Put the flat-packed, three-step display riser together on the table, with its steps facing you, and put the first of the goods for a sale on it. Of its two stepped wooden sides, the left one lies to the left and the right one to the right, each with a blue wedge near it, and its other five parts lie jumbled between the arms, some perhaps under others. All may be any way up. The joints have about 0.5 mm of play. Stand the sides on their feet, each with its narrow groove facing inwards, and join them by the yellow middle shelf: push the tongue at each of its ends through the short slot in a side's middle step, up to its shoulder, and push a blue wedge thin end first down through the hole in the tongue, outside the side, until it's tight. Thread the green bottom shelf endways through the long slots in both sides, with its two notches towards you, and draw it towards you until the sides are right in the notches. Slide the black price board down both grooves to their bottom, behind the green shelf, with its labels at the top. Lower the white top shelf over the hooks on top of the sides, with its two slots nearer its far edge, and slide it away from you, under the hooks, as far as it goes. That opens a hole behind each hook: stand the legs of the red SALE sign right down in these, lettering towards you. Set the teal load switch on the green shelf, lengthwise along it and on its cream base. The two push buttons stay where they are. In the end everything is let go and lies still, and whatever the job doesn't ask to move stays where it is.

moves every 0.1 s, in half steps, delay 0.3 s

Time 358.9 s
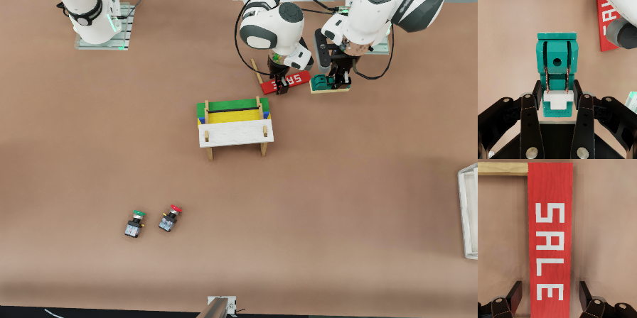C571 R531761415500600500531500405070e427641440 L572720391500600499492501600045e632590473

R492496502
R492496502
R492496502
R492496502
R492496502
R492496502
R494496502
R494496502
R494496502
R496498502
R496500502
hold
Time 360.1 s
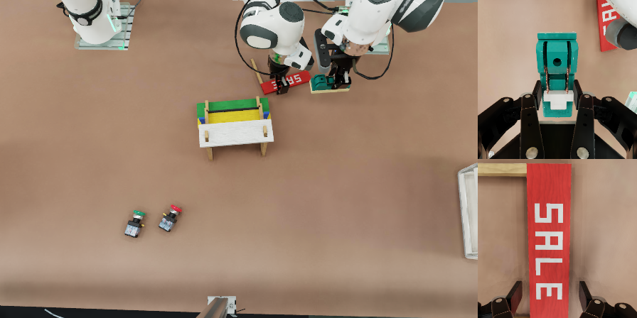C571 R531761415499600500531500405070e426641440 L572720391500600499492501600045e632590473

hold
hold
hold
hold
R502500498500500498460
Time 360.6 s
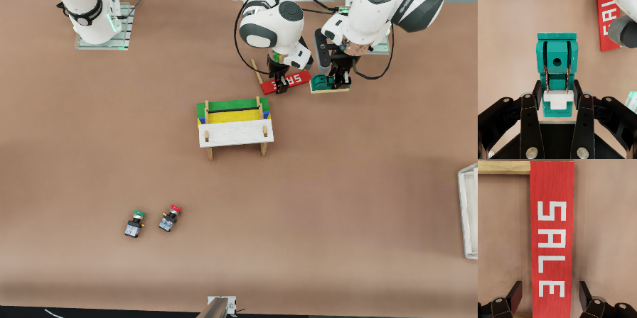C571 R530761415499600500532500405070e426640440 L572720391500600499492501600045e632590473

R502500498500500498460
R502500498500500498460
R502500498500500498460
R502500498500500498460
R502500500500500498460
R502500500500500500460
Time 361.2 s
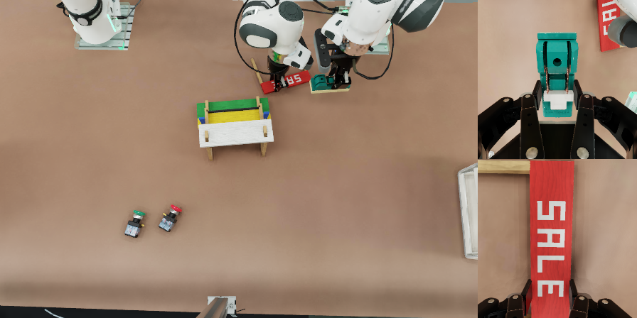C571 R530760415499600500532500405046e426640440 L572720391500600499492501600045e632590473

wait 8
L500470500
L500440500
L500410500
L498388500
L498408502
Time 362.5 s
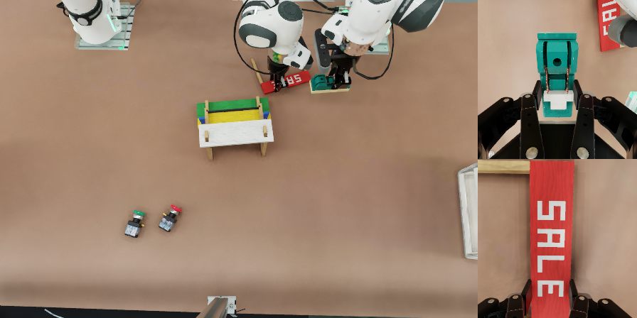C571 R530760415499600500532500405046e426640440 L572720391500600499492501600045e632590473

L500438504
L504468506
L504486508
L504492504
R504502500 L502494500
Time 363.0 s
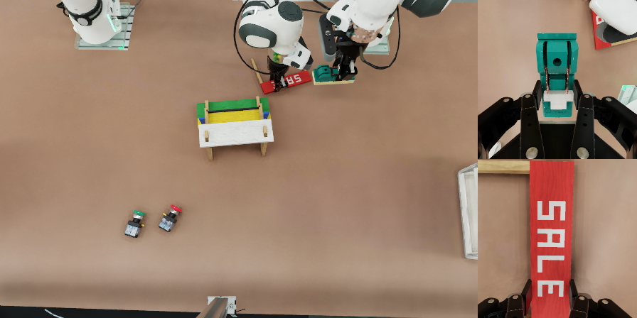C571 R530760415499600500532500405046e426640440 L571707390499600499493501600045e638591478

R504502500 L502494498
R504502500 L502496496
R502504500 L502496496
R502504500
R502504500
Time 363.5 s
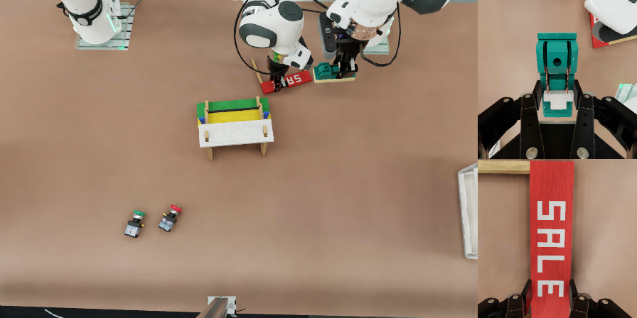C571 R530760415499600500531500405046e426640440 L571706392500600500492500600045e638591479

hold
hold
L494498494e492498492
L468494480498500498490e472492476
L426488461496498496490e438486451
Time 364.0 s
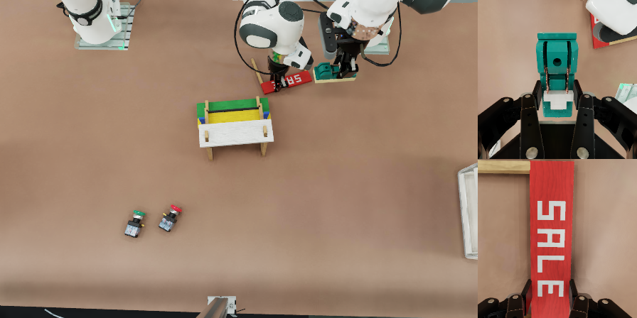C571 R530760415499600500531500405046e426640440 L571705391500600499492501600045e638591479

L371490443494498492490e395482421
L311504436496498492490e347484387
L255528444500498492490e307494362
L300544458504498494490e333500382
L278568474506500496490e319518380
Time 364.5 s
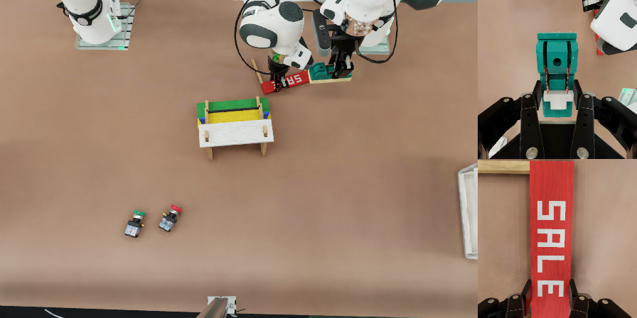C571 R530760415499600500531500405046e426641440 L564700387500600494491506599045e634591477

L262584494510500502490e315538388
L242592518512500506490e315554396
L302578516510500506490e357548419
L314586534512498504490e365556431
R498500494 L500500500500500500490
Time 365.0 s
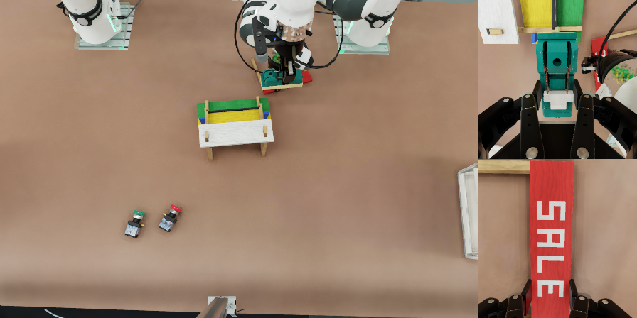C571 R531760415499600500532500405046e426641440 L526704384503600493492508599045e610590461

R498500492 L500500500
R498500492 L518498494
R498500492 L516504496
R498500494 L492536508504502498490
R498500496 L472564518506502498490
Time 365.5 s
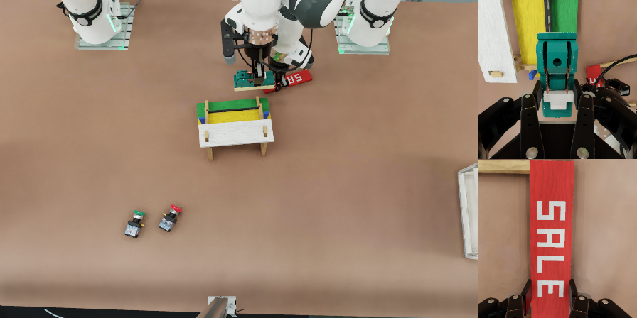C571 R531761416499600500532500405046e426641440 L510706384502600493492507599045e598594455

R498500496 L460574520506502500490
L440588523508502502490
L426598529510500502490
R498500498 L426592531510498502490
R498500496 L418596533512498504490
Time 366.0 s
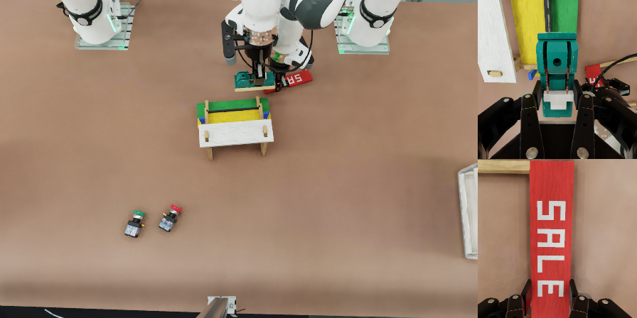C571 R531760415499600500532500405046e426641440 L510708385502600493493507599045e597594455

R498500496 L416598535512498504490
L424588533512498504490
L438596513510496504490
R500500508 L450600492508496504490
R502500512 L462584484506496504490
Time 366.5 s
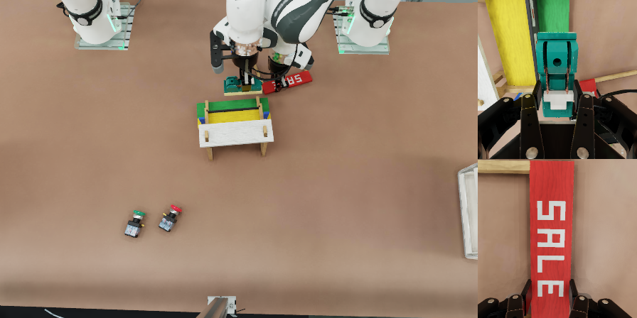C571 R531760414499600500531500405046e426641440 L501721389502600496494504600045e588599450

R502500512 L470584484506496504490
R502500512 L476562490504496504490
R502500512 L480544494504496504490
R502500510 L482530496504498504490
R500500506 L482524496504498504490
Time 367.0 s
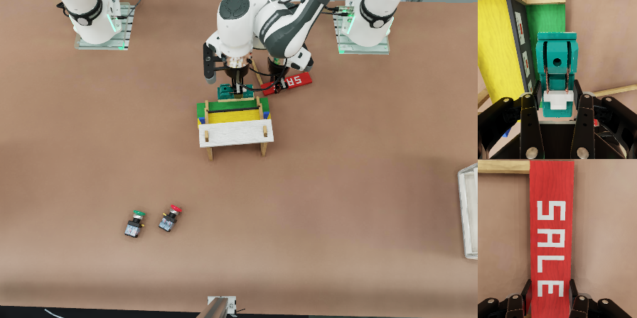C571 R530760414499600500531500405046e426641440 L496733389503600498494502600045e581604446

L484522498504498504490
L486524498504498504490
L488524498
L490522498
L494514498
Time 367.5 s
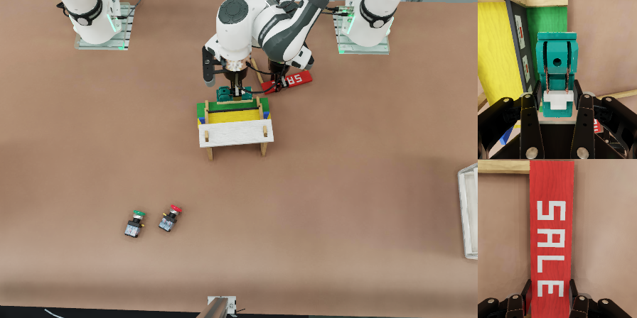C571 R531761415499600500532500405046e426641440 L495734389502600499493501600045e579605445

L496504498
hold
L500492502
L502494502
L504496504
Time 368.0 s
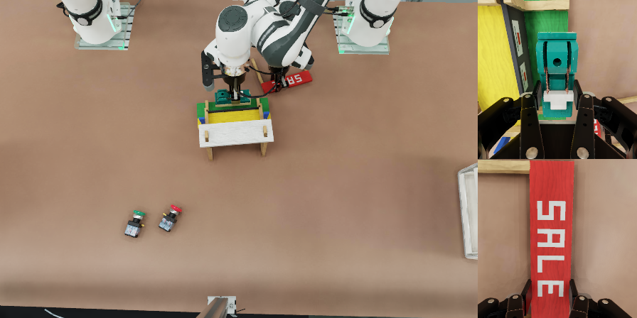C571 R531761415499600500532500405046e426641440 L493738388501600500492500600045e577607443

L504496504
L504496504
L506496504
L506496504
L506496504
L506496504
L506496504
L506496504
L506498504
L506498504
L504500502
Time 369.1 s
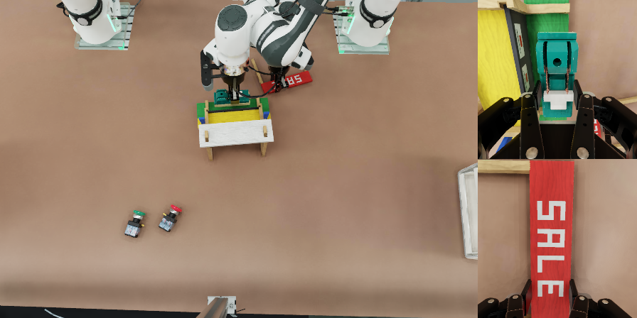C571 R531761415499600500531500405046e426641440 L493738388500600500493500600045e577607443

hold
hold
hold
hold
R492492520
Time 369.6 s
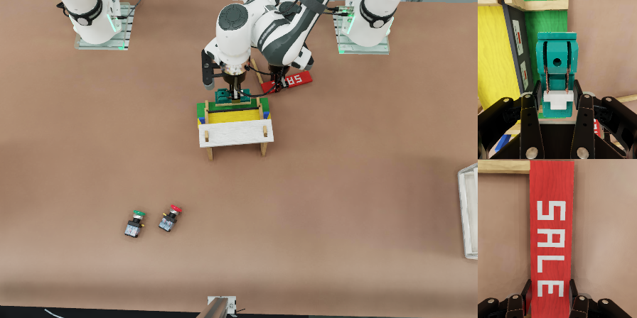C571 R531761415499600500531500405046e426640440 L494737389501600500493500600045e578607444

R486484538
R471476560
R457468574
R461468558
R446456547492502496490
R434448537490500494490
R438450527490500492490
R424444519486496492490
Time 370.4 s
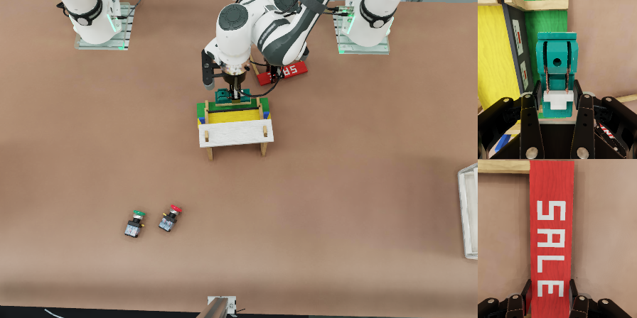C571 R526759425499600502534503406046e424634442 L494737389501600500493500600045e578607444

R416440509484494490490
R410436501482492488490
R392422493478490486490
R380410489474486486490
R374394481474486484490
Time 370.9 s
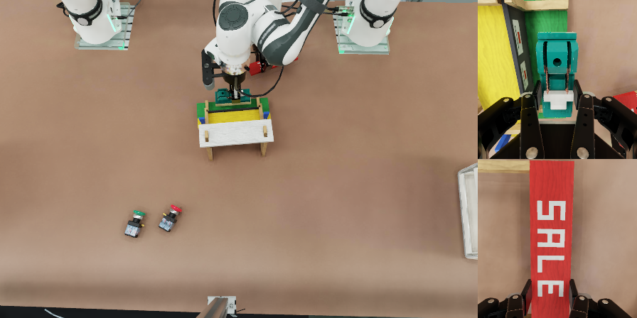C571 R516753432502600500537499407046e416620446 L494737389501600500493500600045e578607444

R374380475474486484490
R380370469474486484490
R384364463476484484490
R388364461476482484490
R392364463478482484490
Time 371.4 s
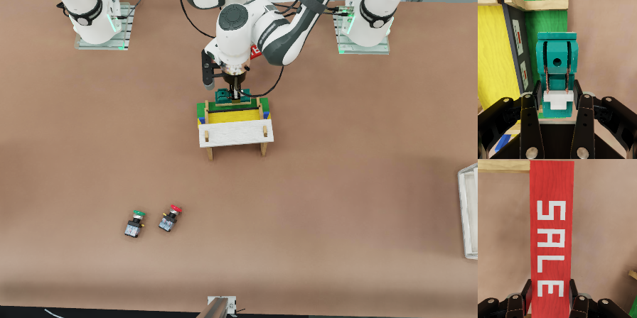C571 R497740432510599491544488411046e399603453 L494737389501600500493500600045e578607444

R394364469480484484490
R398364473482484482490
R428394481486488484490
R458426488490492488490
R486454498494496490490
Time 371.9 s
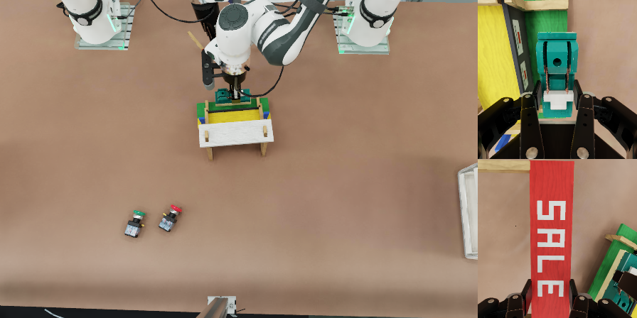C571 R477720427517597482551475418046e374590467 L494737389501600500493500600045e578607444

R506474504498498492490
R516480502500498494490
R520478500500498492490
R518480500500498494490
R514482498
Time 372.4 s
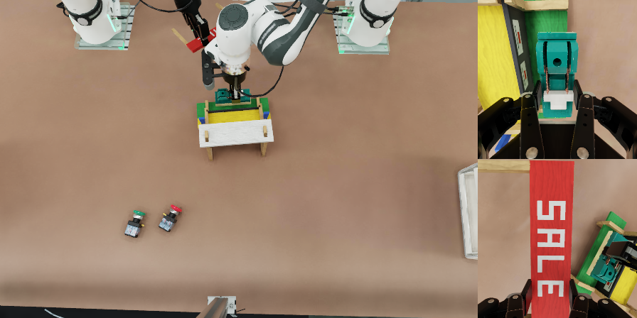C571 R468711425521595477553470421046e360588476 L494737389501600500493500600045e578607444

R508486498
R506488498
R502494498
hold
hold
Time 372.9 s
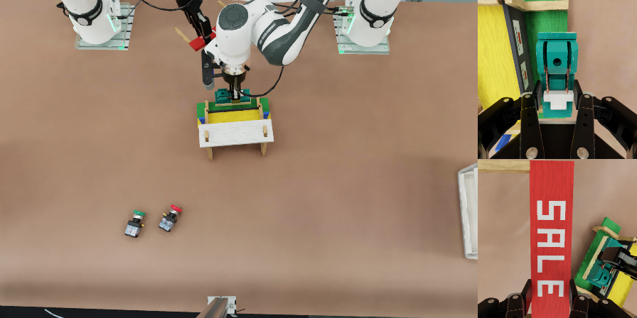C571 R470709425524594478553468421046e359588475 L494737388501600500493500600045e578607444

R496502500
R496502500
hold
hold
hold
hold
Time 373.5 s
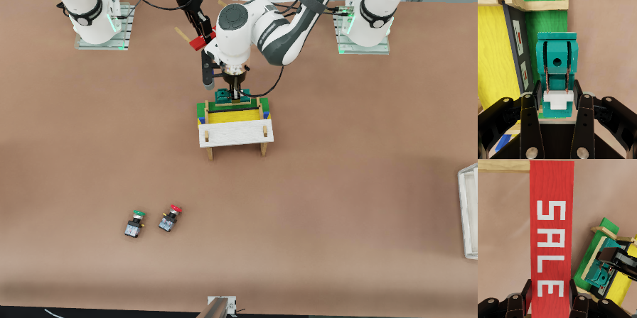C571 R470709425524594478553468422046e359588476 L494737388501600500493500600045e578607444

hold
L500512496500498500490
L502524492
L502524492
L500528492
L496526494
L494520494
L494518496
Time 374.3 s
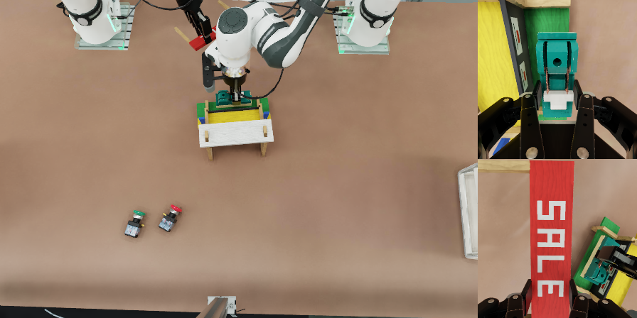C571 R470709425524595478553468421046e359588476 L494740388502600500492500600045e577608443

L496516496
L496516496
L496514498
L496512498
L496510498
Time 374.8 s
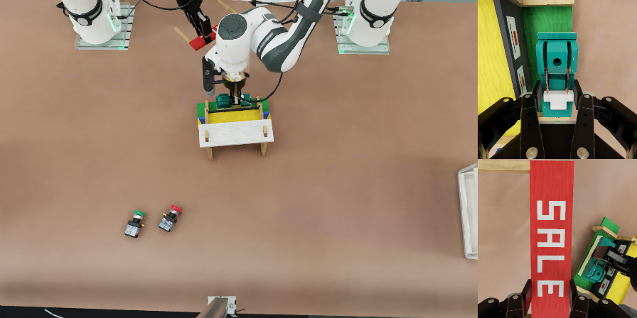C571 R470709425524595478553468421046e359588476 L494744388502600501492500600045e575610442

L496508498
L496506498
L496506498
L496508498
L496508498
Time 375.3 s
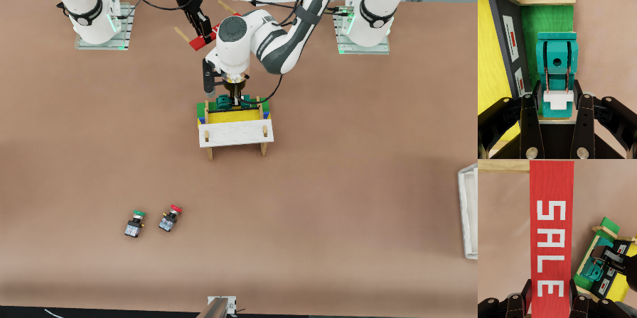C571 R470709425524595478553468421046e359588476 L494745388502600500492500600045e574610441

L498506498
L500506500
L500506500
L500506500
L500506500
L502506500
L502506500
L502506500500498502514
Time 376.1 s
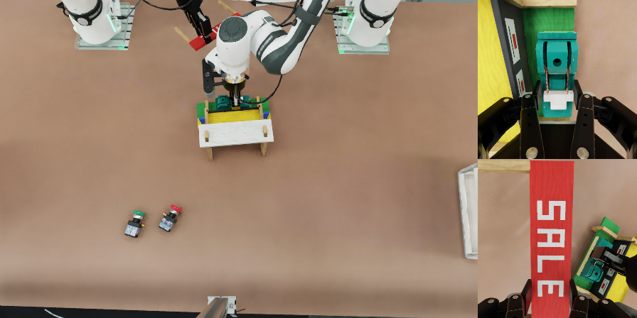C571 R470709425524595478553468421046e359588476 L494746387501600500492500600045e574611441

L502506500500498502507
L502506502500500500507
L504506502
L506500506
L506498504
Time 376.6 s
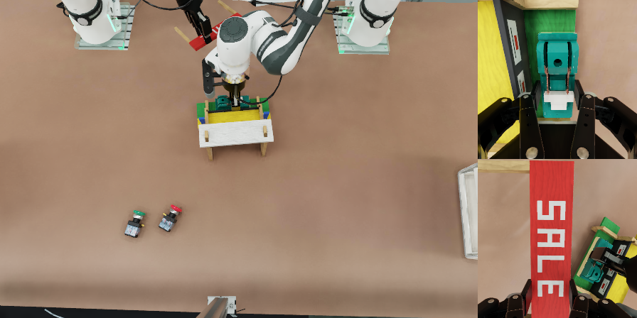C571 R470709425524595478553468422046e359588476 L493746387500600500491500600050e574611441

L506498504
L506498504
L506498504
L506498504
L506498504
L504474504
L504448502
L502418504
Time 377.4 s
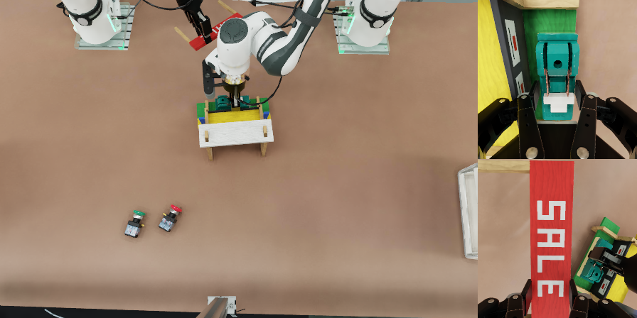C571 R470709425524595478553468422046e359588476 L493747387500600500491500600052e574611441

L500392506
L498398506
L498394510500498502500
L500396516500496504500
L500400518502494504500
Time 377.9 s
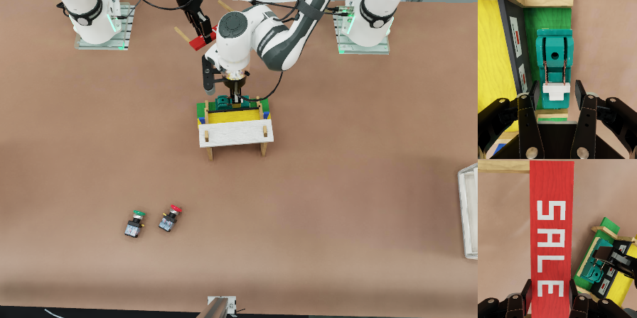C571 R470709425524595478553468422046e359588476 L494742388501600501491499600052e576609442

L504400524510482508500
L510402530518470510500
L514406530524460514500
L520408526526454516500
L522412526526452518493
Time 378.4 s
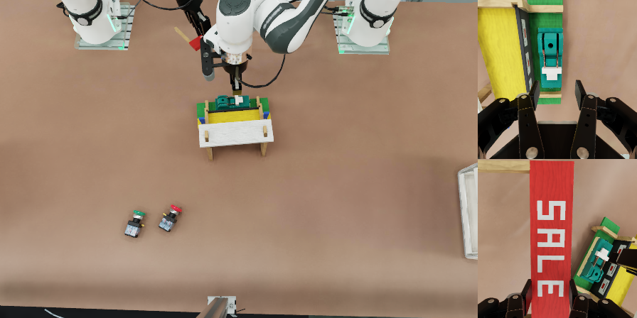C571 R470709425524595478553468422046e359588476 L494723390499600504488496599052e584602447

L524412528526452520493
L526412530526452522493
L526412532526452522500
L528412532524452524500
L528412532524450524500
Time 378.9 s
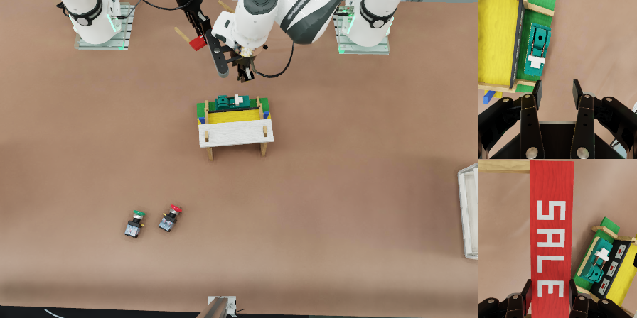C571 R470709425524595478553468422046e359588476 L496709394486597519465477591045e592597450

R516480478490492494490 L528412532522450526500
R530460458482482490490 L530410530520450528500
R543442438472474484490 L530410528518450530500
R549434428468470480490 L530412526516450530500
R551434426468468478490 L530412526514448532500
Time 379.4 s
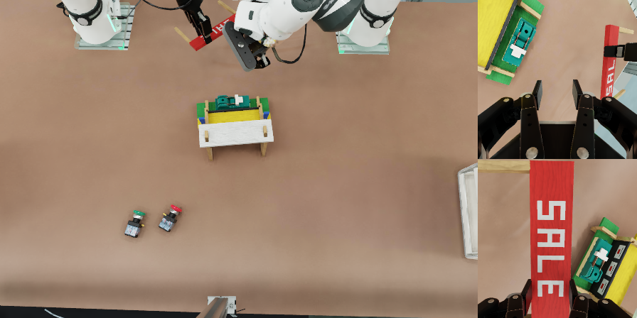C571 R471708424525594477554467423046e359588476 L499696399466589529447456573045e604592457

R551434428470468478490 L530412524512448532500
R551436428470468478490 L530412524510448532500
R553436427472466478490 L532412526510450532500
R547452440478472480490 L528434522506462524500
R540470454484478486490 L520454518504476516500
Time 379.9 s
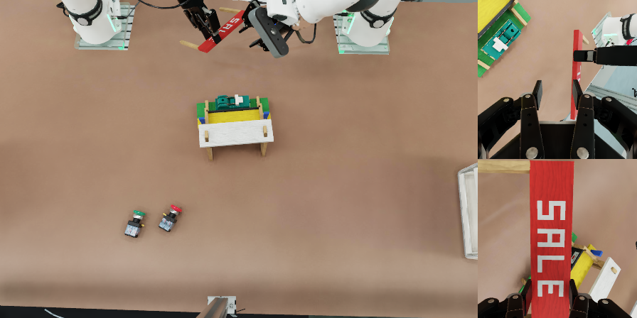C571 R479695412541585466560447440046e359588476 L502682403442577525439438550045e618589468

R536488470488482490490 L512472512502486508500
R534500478492484492490 L502480504502490504500
R532504482494486492490 L496484498502492504500
R528506480496488494490 L496484498500492504500
R528506482496488494490 L496484500500494504500
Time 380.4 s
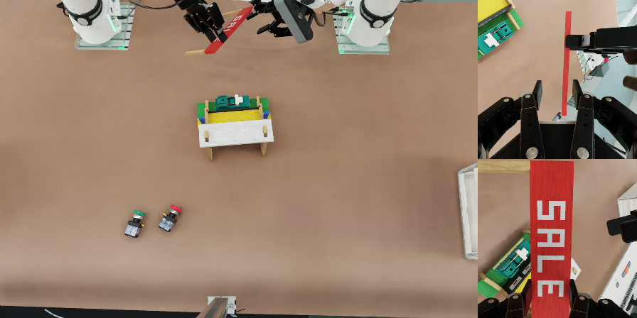C571 R484684402554575462561434456046e359588475 L506674407430570517439430538045e629590478

R528506484496488494490 L500488502
R530508490498490494490 L502490502
R528512498498492496490 L504496502
R526516502500492498490 L504498500
R522516502500494498490
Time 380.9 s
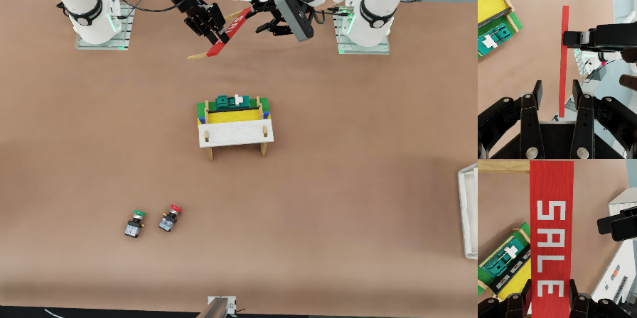C571 R486682399558572461560430461046e359588473 L505673406429569515439429536045e630590478

R520518502
R520518502
R520518502
R518516500
R514512496
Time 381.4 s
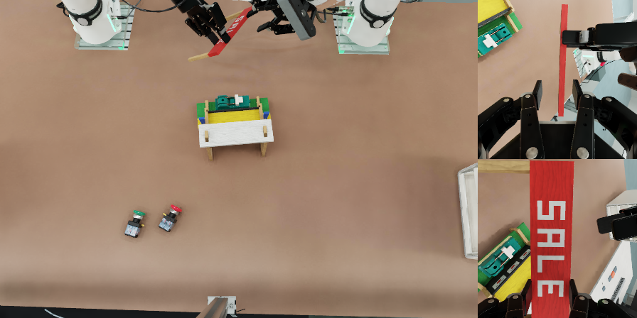C571 R487681399559571462560429463046e360588472 L506672406428568514439429536045e631590479

R508506494
R502500496
R498496500
R496494502
R494494504
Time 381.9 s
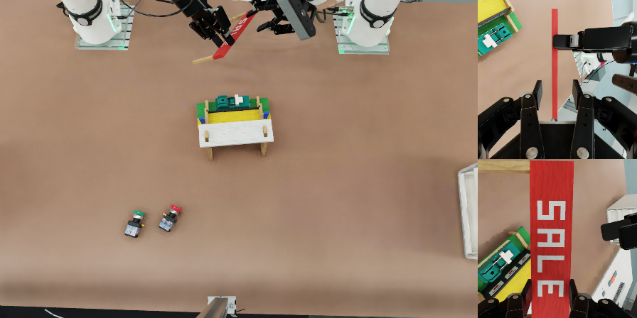C571 R489684398561571463561429464046e363589469 L506672406428568514439429536045e631590479

R494496504
R494496504
R494496504
R494496504
R494496504
R494496504
R494498504
R494500504
R494502504
R494504504
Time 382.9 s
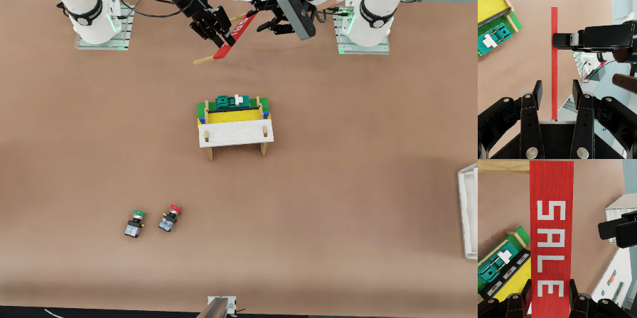C571 R490683398561570463560429464046e364589469 L506672406428568514439429536045e631590479

R494504504
R496504502
hold
hold
hold
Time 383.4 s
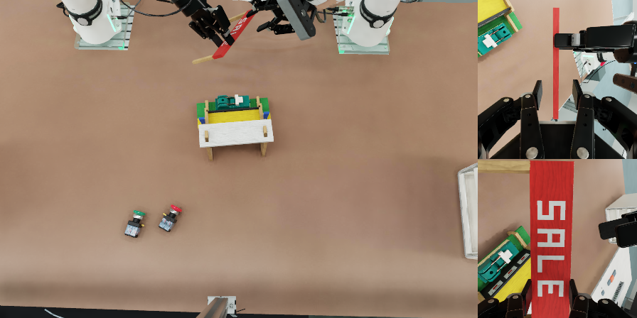C571 R489683399561570463560429464046e363588469 L506672406428568514439429536045e631590479

hold
L482518502500502498500
L468532506
L458538506
L454540504
L456536502
L462528500498500498500
L468522500
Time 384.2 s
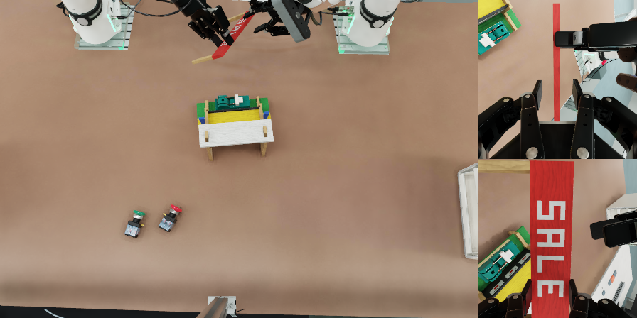C571 R489684399561570463560429464046e363588470 L504675408429569516439429537045e629590477

L474514500
L476512500
L478512500
L482510500
L484510500
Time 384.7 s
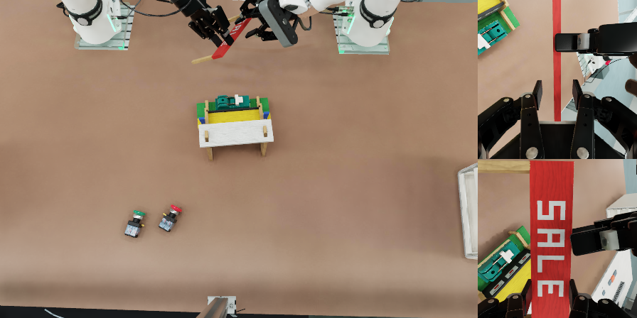C571 R489684399561571463560429464046e363588470 L498681408430570516439430537045e623589473

L484508500
L486506500
L488504500
L490502498
L492500498
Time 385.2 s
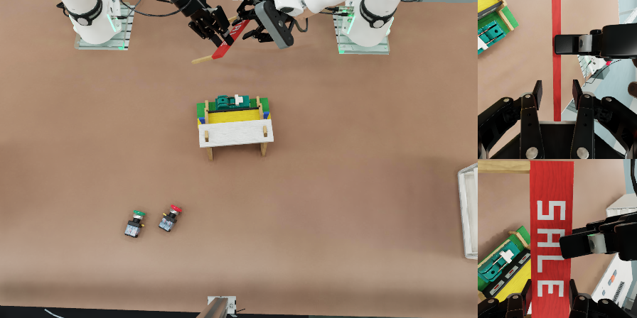C571 R489684399561571463560429464046e363588470 L496682409430570516439430537045e622589472

L492500498
L494500500
hold
hold
hold
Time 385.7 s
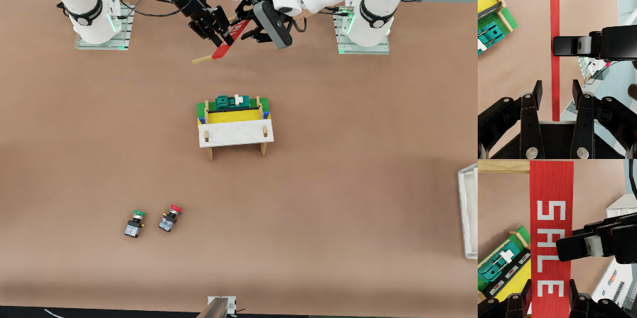C571 R489684399561571463560429464046e363588470 L495682409430570516439430537045e621589471

hold
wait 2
L502500498500500500460
L502500498500500500460
L500500500500500500460
L500500502500500498471
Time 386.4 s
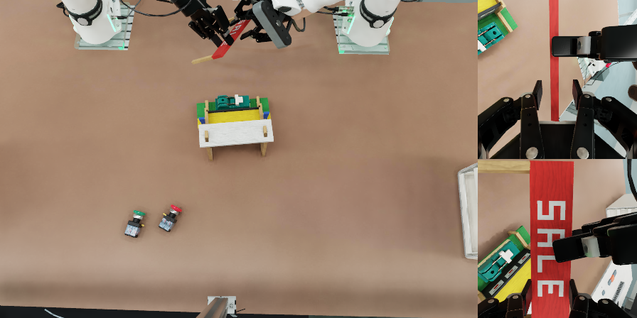C571 R489684399561570463560429464046e363588470 L494683409430570515439430537045e621589472

L500500502500500500486
L500500502502500500489
L500500502502500500489
L500500502502500500489
hold
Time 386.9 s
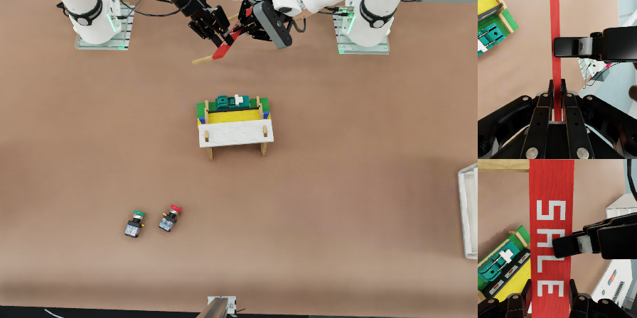C571 R489684399561570463560429464046e363588470 L495683408430570515439430537011e621589472

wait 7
R502500500500500500522
R502500500500500500522
R500500500500500500522
R500500500500500500514
hold
L500496498
L500496498
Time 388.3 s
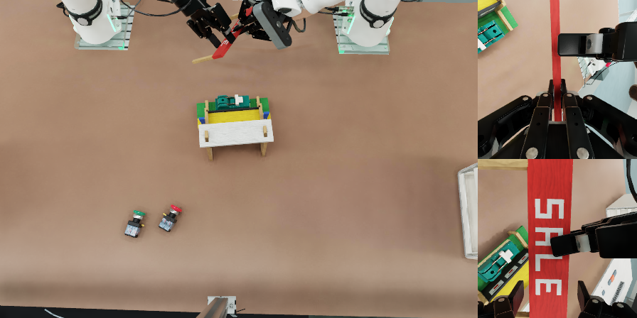C571 R489684399561570463560429464067e363588470 L495683409430570516439430537011e620589471

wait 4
R480482512 L520486480
R460464526 L538470462
R440448537 L553458445
R420456551502500502500 L565450439496504498490
R409472559502502502500 L571446441496506498490
R405490561 L570446449494506496490
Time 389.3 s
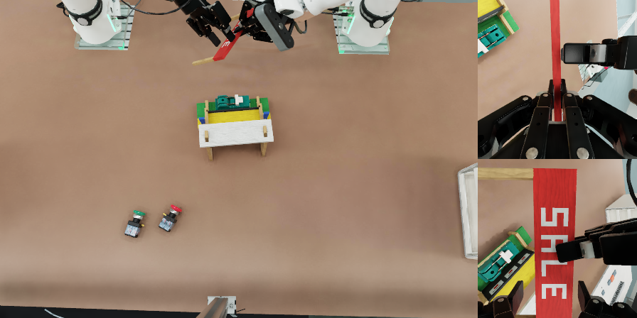C571 R488682399561570463560429463068e360588470 L496681405429569515439429535011e621589471

R426510543510510504500 L562448447490512496490
R450524522516518506500 L555450443484516496490
R474524510518520506500 L544460450482516496490
R496530500522526506500 L537462442476522496490
R508532494526530508500 L531468434470528496490
